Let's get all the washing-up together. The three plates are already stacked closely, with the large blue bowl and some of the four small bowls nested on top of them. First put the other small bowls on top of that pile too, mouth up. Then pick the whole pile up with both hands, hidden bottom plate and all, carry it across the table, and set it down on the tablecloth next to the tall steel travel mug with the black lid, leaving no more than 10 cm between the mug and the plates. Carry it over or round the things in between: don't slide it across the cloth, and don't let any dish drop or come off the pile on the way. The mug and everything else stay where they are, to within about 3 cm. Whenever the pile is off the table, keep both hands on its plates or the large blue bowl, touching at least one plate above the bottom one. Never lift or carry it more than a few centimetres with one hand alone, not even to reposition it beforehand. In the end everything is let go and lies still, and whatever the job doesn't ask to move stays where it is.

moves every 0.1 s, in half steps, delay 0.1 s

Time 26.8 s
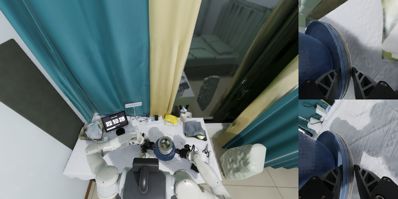C549 R550783343440565547570571493020e603716241 L508784346565574486425566505017e396722317

R433450530504486500490e530478559 L443450510502490498490
R433450530502488500490e532470567 L443450512500490498490
R433450528502488500490 L443450510500490498490
R433450528504488500490 L443450510502490498490
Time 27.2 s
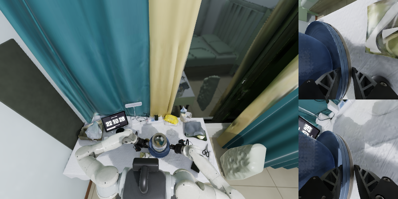C549 R537774348436565542571571499020e609712253 L495775348566574491425566499017e387714310

R433450528504488500490 L445448511502490498490
R435450526502488500490 L445450511502490498490
R439452524502488500490 L451452509502490498490
R441454526504488500490 L453454509502490500490
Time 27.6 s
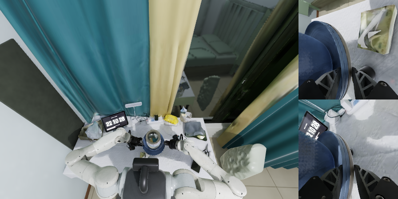C549 R525766353434565537571570504020e611710266 L483767349567574496426566493017e379707301

R456462522504492502490 L467464511502494498490
R468472515504494502490 L479472508504496498490
R475478510 L485476505
R475478510 L485476505502498498490
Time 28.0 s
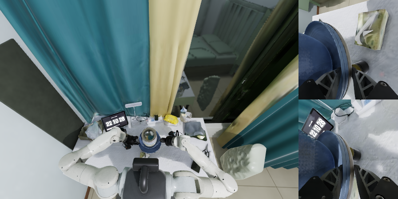C549 R518761356432565534571570508020e608720272 L476762351566575500426566490017e376703296

R483484506 L494482503
R492490503 L502488502
R494492501 L504490500
R494492501 L504490500
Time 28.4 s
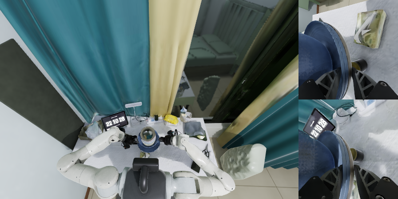C549 R516760357432565534571570508020e607722274 L474761351566575501426566489017e375701294

R496492502 L506490501
R496492500 L506490501
R496492500 L506490501
R496492500 L506490501
R486496501502494502490 L496494496500496498490
R474502499502492502490 L485500490500494498490
R468506497500492502490 L479506486500494498490
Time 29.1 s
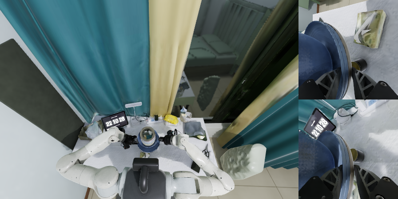C549 R514760358431564534570570510020e606723275 L472761351566575502426566488017e375701293

R474506495500492502490 L483506486500494498490
R474506495500492502490 L485506486500494498490
R470508495500492502490e492508521 L481508486500492498490
R468508495500492500490e492508523 L479510486500492500490
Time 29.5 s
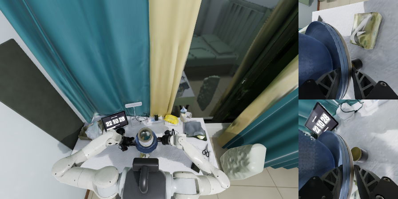C549 R509762357429564530570570514020e603728278 L468762348567574505427566485017e373698287

R468508495500492500490 L481510486498492500490
R468508497500490502490 L481508486500492498490
R468508495500490502490 L479508484500492498490
R470506495500492502490 L483508486
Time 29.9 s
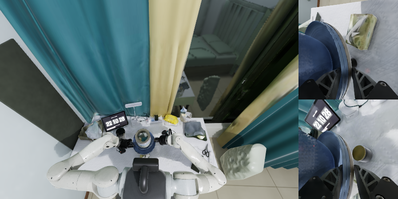C549 R504764357428564527569570517020e601730282 L463764346566575509428566481017e372695281

R470506495500492502490e494500523 L483508486500494498490
R468506495498492502490e493498525 L481508486500492498490
R469508493498490502490 L481510484498492500490
R466508495500490502490 L481510486500492500490
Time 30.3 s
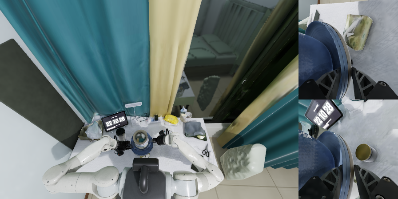C549 R499766356427564523568570520020e599732285 L459766343566574512429566478016e371691275

R466508495500492502490 L479510486500492498490
R466506495500492502490e490502525 L479510486500494498490
R466506495500490502490e491498527 L481510486500494498490
R476502496500492500490 L489504489
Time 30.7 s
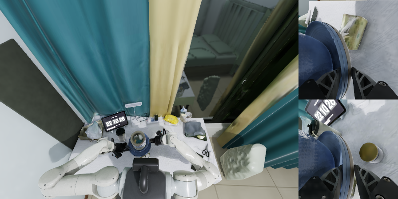C549 R494768356426564519567570524020e596734289 L454769341565574516430567474016e371688271

R475502493500494502490 L489506489498494500490
R471504493500492502490 L485508486500492500490
R467508493500490502490e488500525 L481510484500492500490
R466506495500490502490e489496529 L481508486500494498490
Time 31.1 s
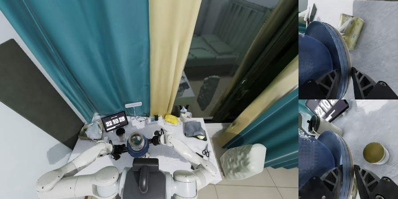C549 R489770356425564516566570527020e594735293 L450771339564575518431566471016e372685267

R467506493500492502490 L481508486500494498490
R465506493500492502490 L479510486500492498490
R467506493500490502490 L481510486500492500490
R474502495500492502490e492492523 L489506491
